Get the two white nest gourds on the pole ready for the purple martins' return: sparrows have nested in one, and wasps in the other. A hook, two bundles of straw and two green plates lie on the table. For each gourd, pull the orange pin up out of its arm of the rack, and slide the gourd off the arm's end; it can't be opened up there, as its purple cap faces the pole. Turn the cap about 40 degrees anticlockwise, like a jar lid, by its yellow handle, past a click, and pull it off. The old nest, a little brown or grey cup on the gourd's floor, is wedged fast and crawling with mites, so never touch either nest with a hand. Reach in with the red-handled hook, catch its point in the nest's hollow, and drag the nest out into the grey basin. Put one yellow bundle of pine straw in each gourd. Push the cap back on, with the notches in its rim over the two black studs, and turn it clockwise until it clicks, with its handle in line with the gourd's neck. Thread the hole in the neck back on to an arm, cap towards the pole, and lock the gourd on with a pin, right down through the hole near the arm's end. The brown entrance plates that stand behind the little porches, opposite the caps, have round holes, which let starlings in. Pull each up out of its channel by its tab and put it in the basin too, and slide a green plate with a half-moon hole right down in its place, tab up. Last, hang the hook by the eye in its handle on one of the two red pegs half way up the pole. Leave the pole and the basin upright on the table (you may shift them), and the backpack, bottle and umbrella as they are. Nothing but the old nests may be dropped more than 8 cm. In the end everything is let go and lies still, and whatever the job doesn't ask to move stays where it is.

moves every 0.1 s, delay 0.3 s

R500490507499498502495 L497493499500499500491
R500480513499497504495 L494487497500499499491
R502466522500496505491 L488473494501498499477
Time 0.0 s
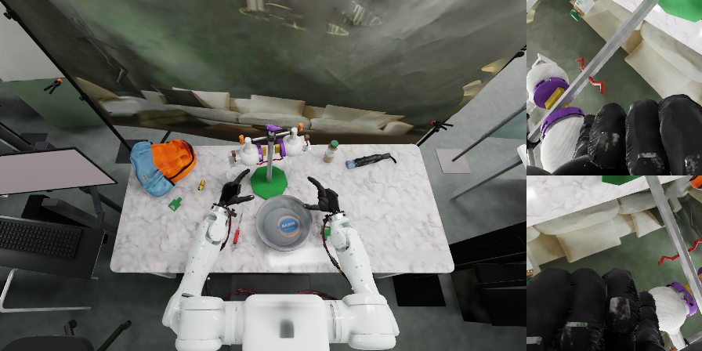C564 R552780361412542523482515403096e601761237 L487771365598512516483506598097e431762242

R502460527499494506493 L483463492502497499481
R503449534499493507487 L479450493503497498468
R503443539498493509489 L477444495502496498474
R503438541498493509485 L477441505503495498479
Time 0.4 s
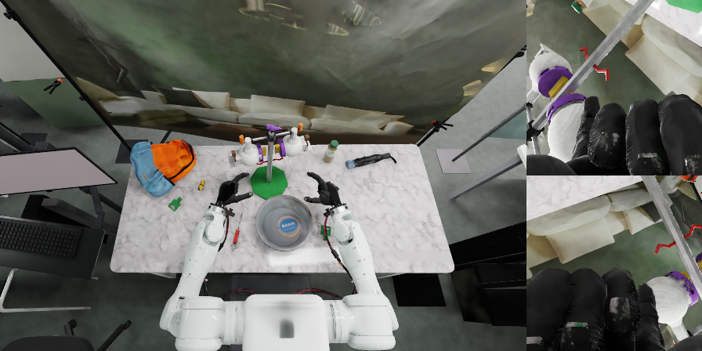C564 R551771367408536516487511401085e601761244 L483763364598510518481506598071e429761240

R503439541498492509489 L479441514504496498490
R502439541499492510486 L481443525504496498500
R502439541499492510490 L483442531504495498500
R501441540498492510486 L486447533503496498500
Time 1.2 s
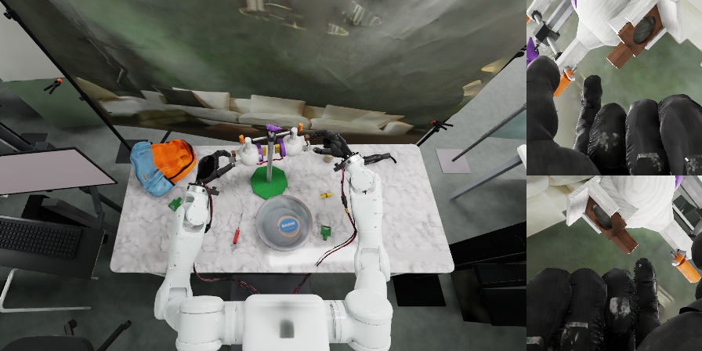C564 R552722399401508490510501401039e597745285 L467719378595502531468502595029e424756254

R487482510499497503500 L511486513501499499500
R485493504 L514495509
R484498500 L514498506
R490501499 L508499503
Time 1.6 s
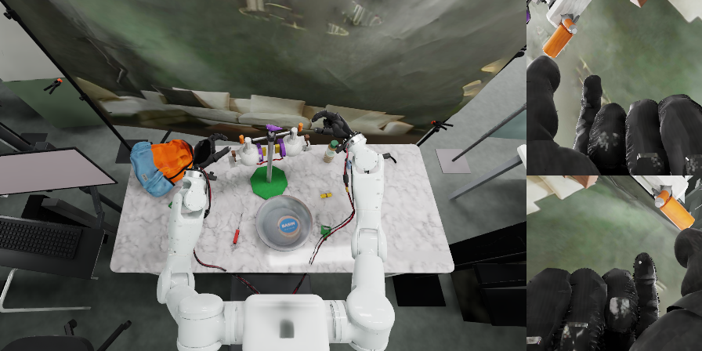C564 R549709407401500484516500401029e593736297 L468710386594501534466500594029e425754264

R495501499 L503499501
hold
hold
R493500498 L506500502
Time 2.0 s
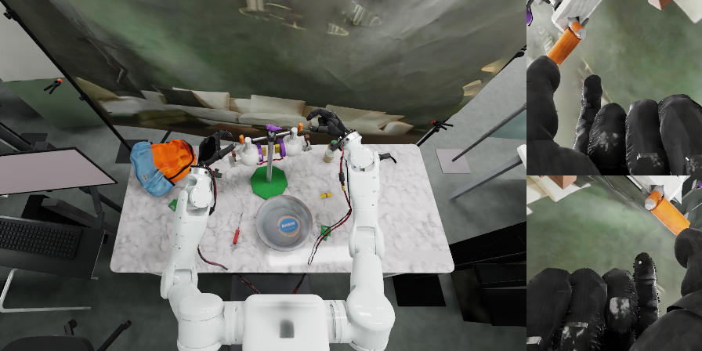C564 R545709407401500483517500401029e591735298 L471709387594500534466500594029e427754267

R487500496 L512500504500501499500
R480500494 L519500506
R477500494 L522499507
R480500495 L519499505
R485500497 L514499504
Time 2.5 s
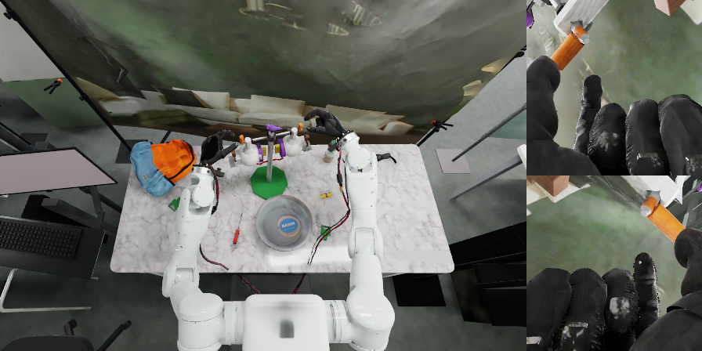C564 R542709406401500484516500401029e590736297 L474709388594500533467500594029e428754268

R493500499500501500472 L507500503500500500471
R497500499500501500472 L503500501500500500471
R499501499500500500494 L500500500500500500492
R500501500500500500494 L500500500500500500492
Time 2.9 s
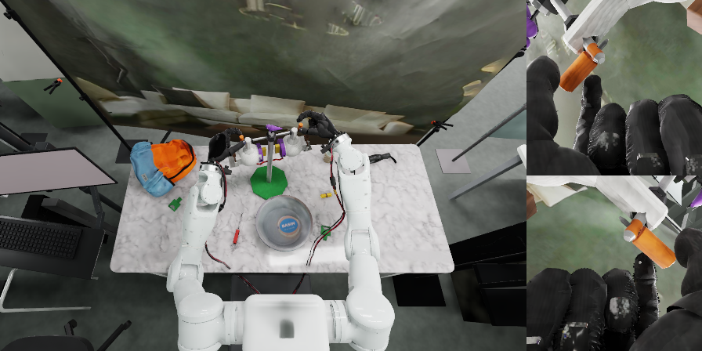C564 R536709405401500484516500401020e588738296 L480709390594500533467500594020e432754271

R500501500500500500494 L500500500500500500492
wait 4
R500493500 L500492500
R500485500 L500484500
R500477500 L500476499
R501472500 L499472499501500501492
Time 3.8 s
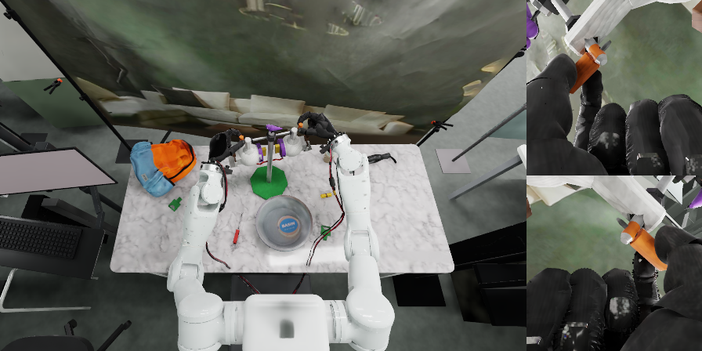C564 R535708404401500484516500401010e588739296 L481709391594500533467501594011e432754272

R506481499501500497494 L493484498500501504492
R512492499501501494494 L486498498500501507492
R520510500500502489494 L476518498498501512492
R524523499500502486494 L470532498496501516492
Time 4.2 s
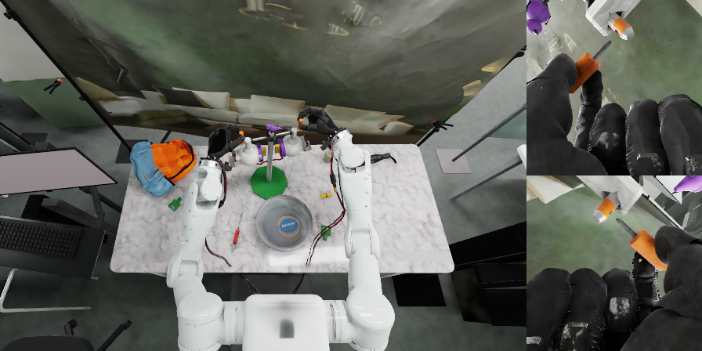C564 R535702404401501484516499401010e589737297 L481702390594501533467501594011e430751275

R532537499501503482494 L462548498495500521492
R536548499500503479494 L459556497494501523492
R533555499499503477494 L462563497493501524492
R530558499499503477494 L467566496493501524492
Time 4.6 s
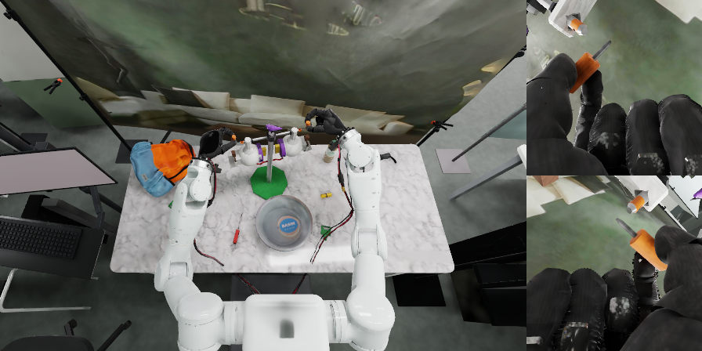C564 R545710404403521487512498401010e595735296 L470712389592524530470497595011e420746271

R526561498500503477494 L475569495492501524492
R525562498500504477494 L479571495492501524492
R522562498499504478494 L486571495493502524492
R520560497499503478494 L489572495493502523492
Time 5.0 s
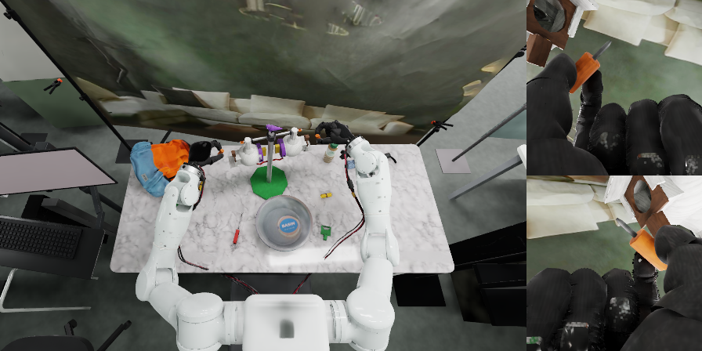C564 R556730404413549491507495400010e602735292 L457734388581553526472496596011e412742265

R519561497500502478494 L493572494493503523492
R518562498500503478494 L495571494493503523492
R518564497499503478494 L498569495493502522492
R518564497499503478494 L501569495493502522492
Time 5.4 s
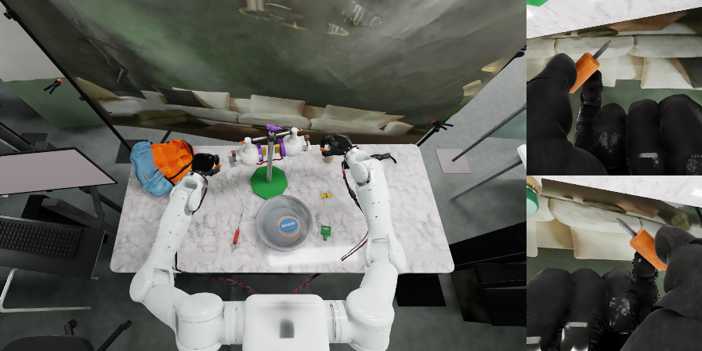C564 R566756404434575496500494400010e606737287 L451763386557580518476496597011e409740263

R518564498499504478494 L501569495493502522492
R515565497499503478494 L501569495493502521492
R514564497499503479494 L502563496494502517492
R516563497498503479494 L502556497495501514492
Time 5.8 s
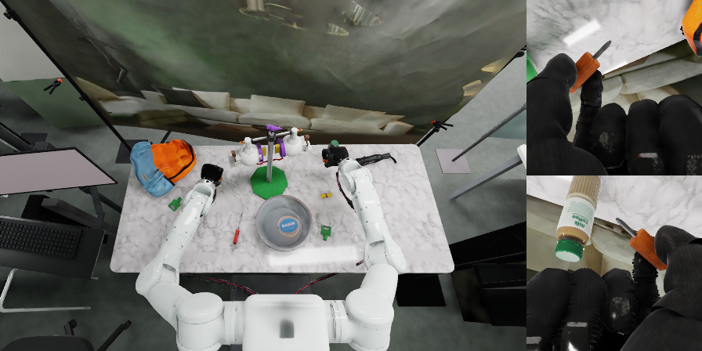C564 R574782404462593499493496400010e605740286 L449791385527596509480497598011e413743267

R513556497499502483494 L500543499498500509492
R510548499499502487494 L501535499499500503492
R508538500499502493494 L499525499
R505530500500501497494 L499518499
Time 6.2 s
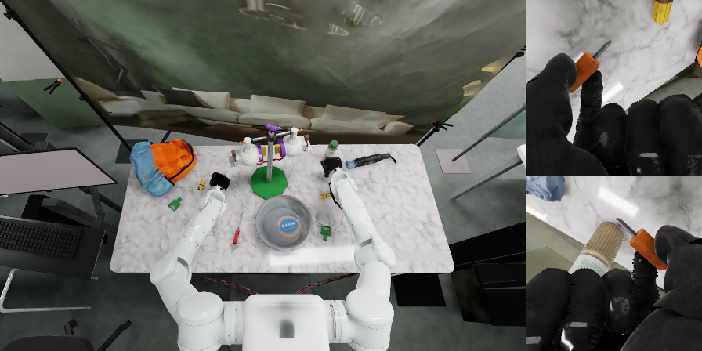C564 R580808403492600500488499401010e598743288 L449816383504600501482499598011e422747272

R505521500 L499509500500500501514
R504516500 L500503500500500501512
R503506501500501500514 L500497501500500500517
R503501501499501500514 L501497500500500500510
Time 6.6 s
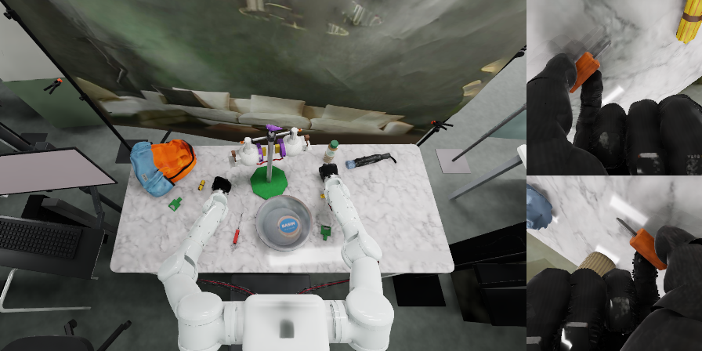C564 R582824402501600500487500401010e587743293 L449826383502600500482500598011e426749274

R502497501500500500517 L501497500500500500506
R501495501500500500511
R501497501500500500505 L498500500
R502498502 L498500500
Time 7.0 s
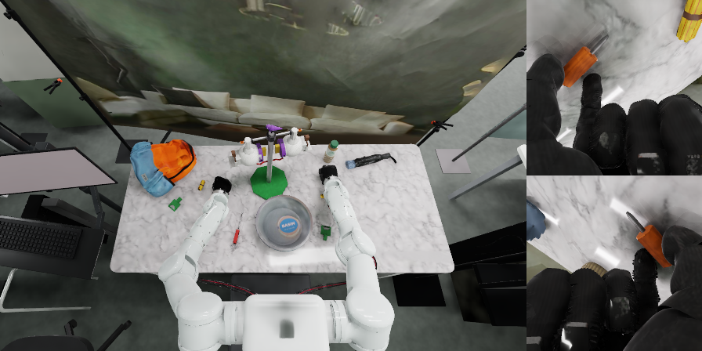C564 R582826403501600499486500401020e583742295 L450825383501600501482500598025e427750274

R502498502
R500498502
R500498501
hold
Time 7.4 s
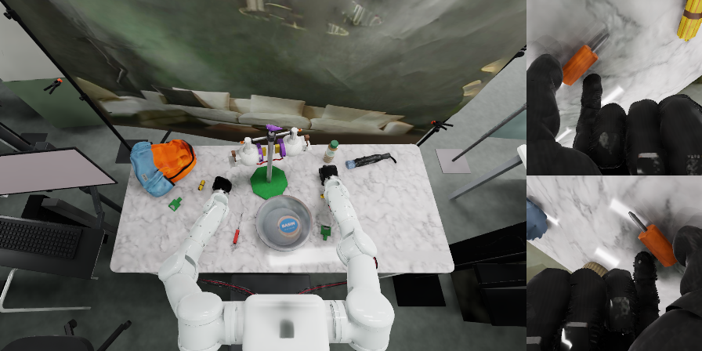C564 R583825402502600499486499401027e584742294 L449825383501600501482500598026e427749274

hold
R502500500
hold
hold
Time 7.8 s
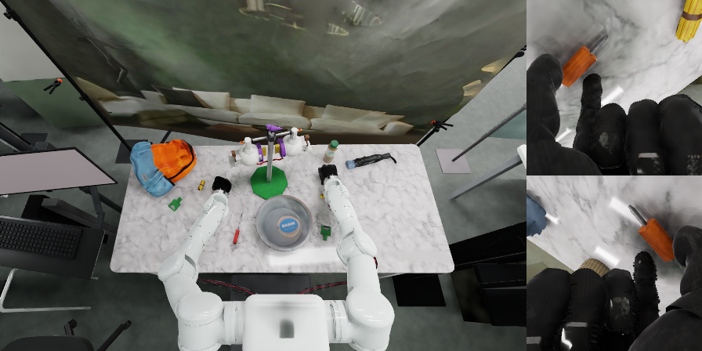C564 R582825403501600500487500401027e584742294 L449825383501600501482500598026e427749274

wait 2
R500491500
R500482500
R494462502501499504500
R488448503501497508500
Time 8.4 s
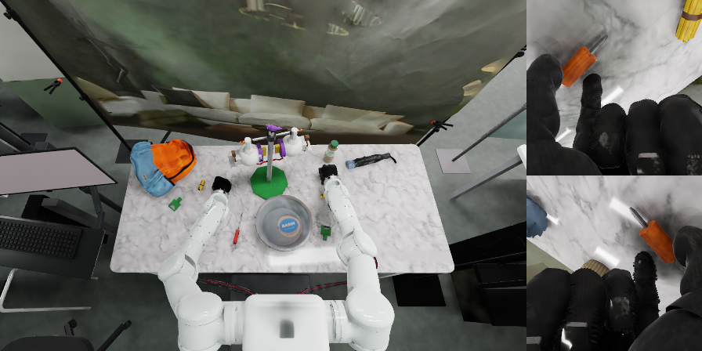C564 R583824403502600499486499401027e586742294 L449825383501600501482500598026e427749274

R482435506502495515500
R478431507501494520500
R479430507501494521506
R479429508501494522506
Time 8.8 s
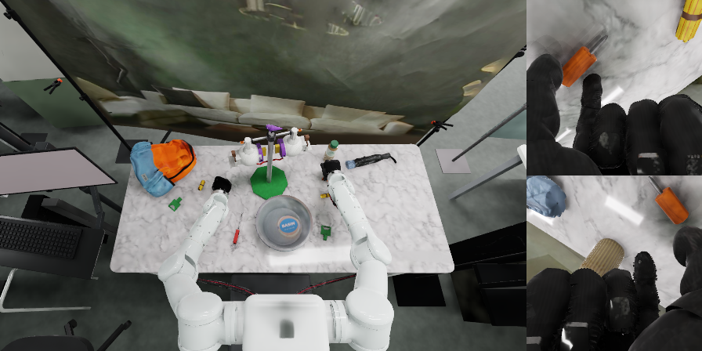C564 R581809403493600498488497401027e597742289 L449825383501600501482500598026e427749274

R479429508501494522505
R481430508501494522500
R481430507500494522500
R481431507500495522500
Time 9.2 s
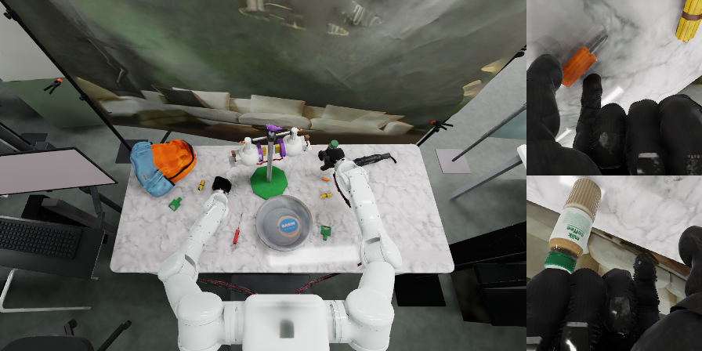C564 R570778405458591494500493400033e603738289 L449825383501600501482500598026e427749274

R478432507500495522506
R477433506500494522506
R475434505500494522500
R475436504500495522500
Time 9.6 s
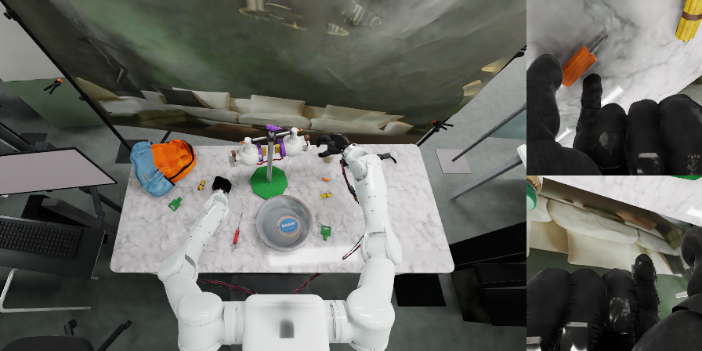C564 R562754406435575488510493401035e602733293 L449825383501600501482500598026e427749274

R472447501500495520500
R471457498500496517500
R472476496499497511500
R473487495500497507500
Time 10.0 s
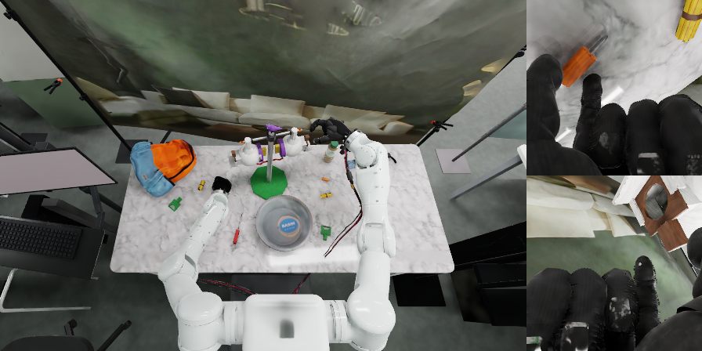C564 R552727407416551481520497402039e597729299 L449825383501600501482500598026e427749274

R478499495500498504500
R483505496
R491505498
R496502499
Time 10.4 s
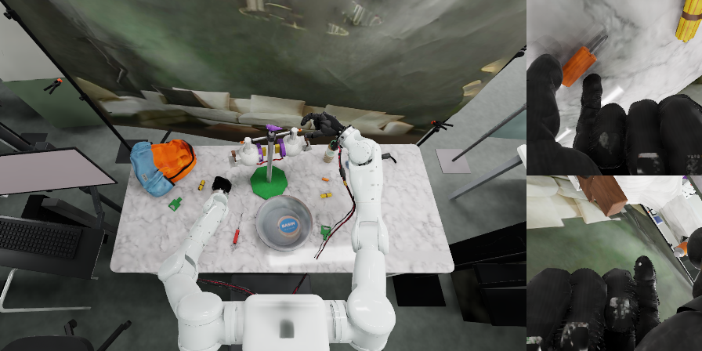C564 R540718405410537477525499403039e592729301 L449825383501600501482500598026e427749274

hold
hold
hold
hold
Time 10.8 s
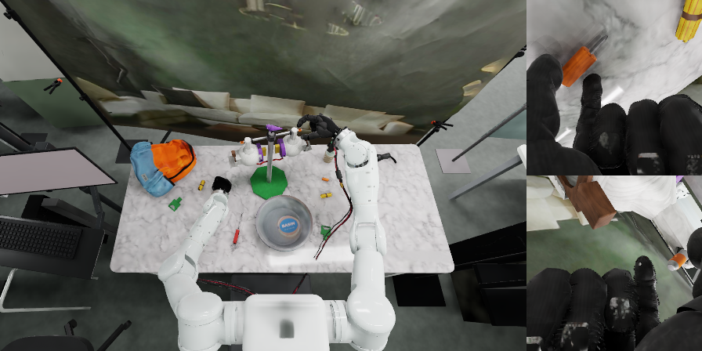C564 R539719405410537477525499403039e591731300 L449825383501600501482500598026e427749274

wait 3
R494503498
R489506497
R483509496
R480510495
R483509495
R488507497
R495503499500500500460
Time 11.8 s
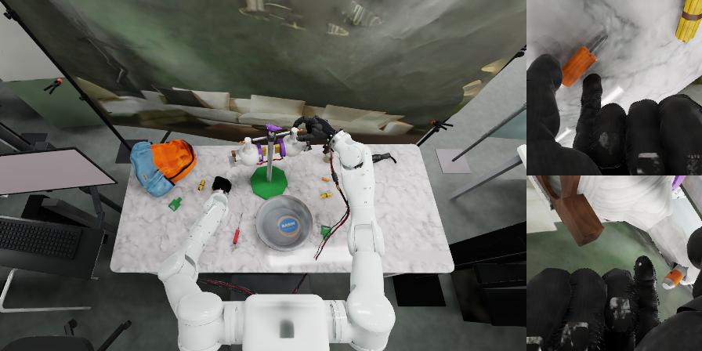C564 R534722404410537477524500403039e590733299 L449825383501600501482500598026e427749274

R498501499500500500460
R501501500500500500483
R501501500500500500483
R501501500500500500483
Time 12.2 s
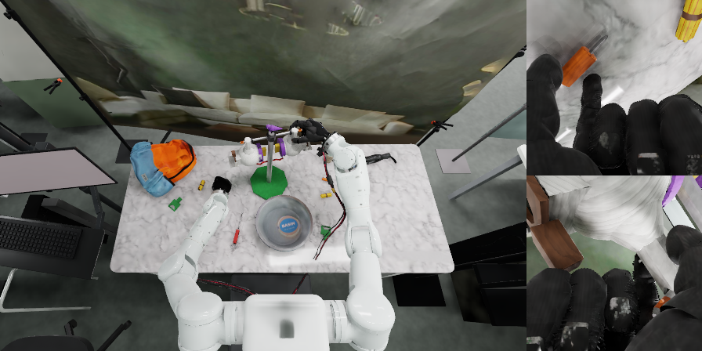C564 R529724403410537477525500403021e588735298 L449825383501600501482500598026e426749274

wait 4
R506500502 L500492500
R512499504 L500484500
R523500507 L503473499501501497500
R531499509 L507468496501501494500
R533499509 L518464487503502484500
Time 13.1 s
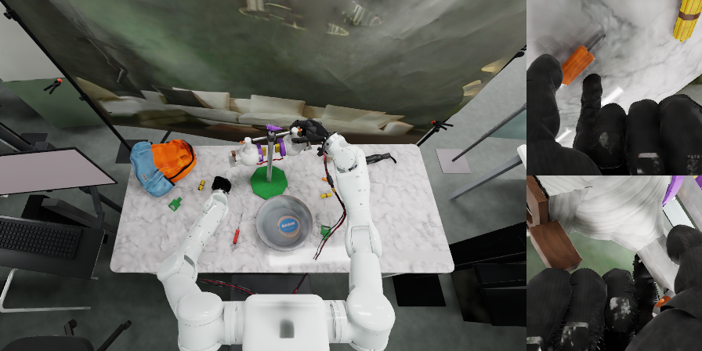C564 R530724403410537477525500403021e589735299 L449823383501600500482500598026e425749273

R532499509 L529462479505504475500
R525503500 L533463473507504470500
R517503492501502500490 L536464471507504468500
R504509476502503500490 L536467469506504467500
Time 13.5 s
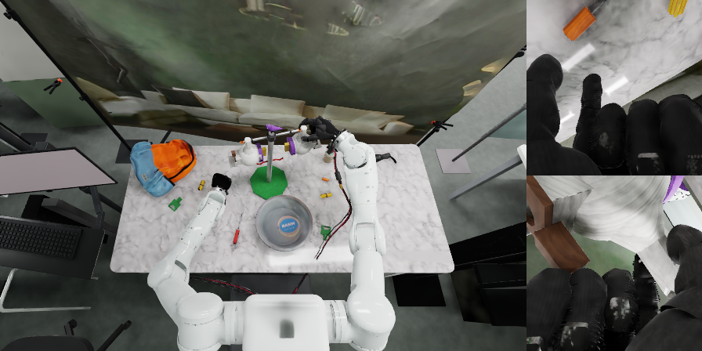C564 R540724406410537476526500403021e592732299 L455809380519598504484500599026e419747268

R495515463503504501490 L536467470506504467500
R486521449504503501490 L536468470506504468500
R482525441504504500490 L537468471506504467500
R480525438504504500490 L538468471506504466500
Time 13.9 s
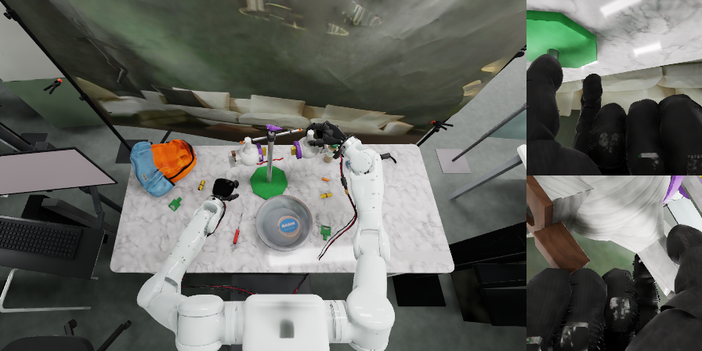C564 R546728400409537480522501402021e596738293 L471792370563577511488495599026e414749254

R479526437503504501490 L538468471505504467500
R481524441503503501490 L537471473504503470500
R482522444503503501490 L537473476505503472500
R487516457502503501490 L533482483503502480500
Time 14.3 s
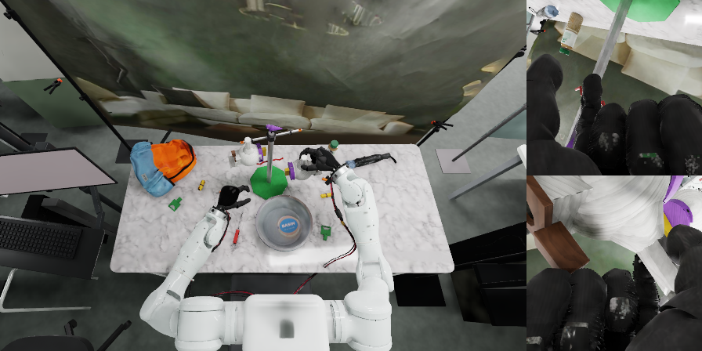C564 R539739377408538488515506401021e601754270 L486777359592537512491490599026e417753244

R489513466502502501490 L530491490501502488500
R492508476 L522496496500501494500
R493506479501502501490 L518500499
R496501489 L509500501
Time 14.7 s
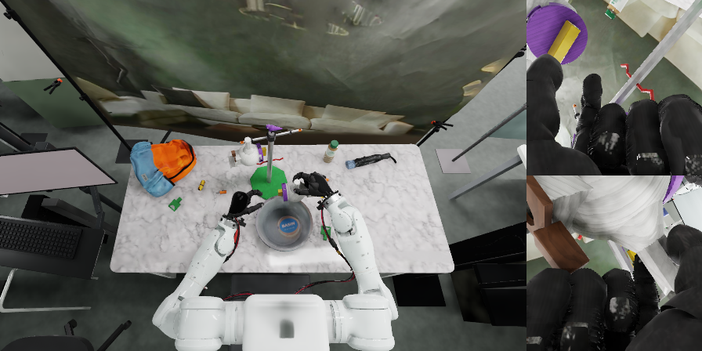C564 R532748357408538493511509401021e602760249 L500767351599504510491486599026e425759240

R498499496 L504500500
R500497501
R500497501
R500497501
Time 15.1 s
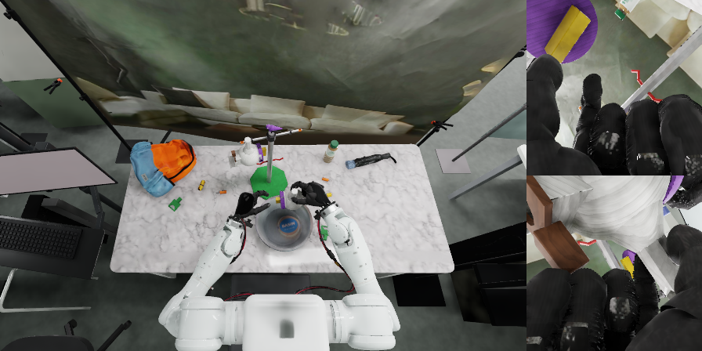C564 R530751351407537495509510401021e602760241 L505766350600500509491487599026e429761241

R500497500
R500498500
hold
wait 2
L506502500498501498500
